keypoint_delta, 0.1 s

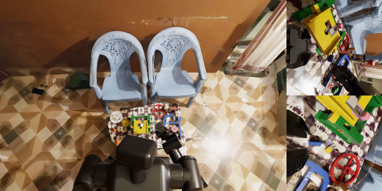R 132 1344 300, -18 86 48, 83 -13 55, 24. L -53 1319 216, 54 49 68, 78 0 -62, 0. Camera 1405, -1 90 43, 100 1 0

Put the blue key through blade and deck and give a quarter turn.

R502501499503500502496503496 L500500500500500500500500500
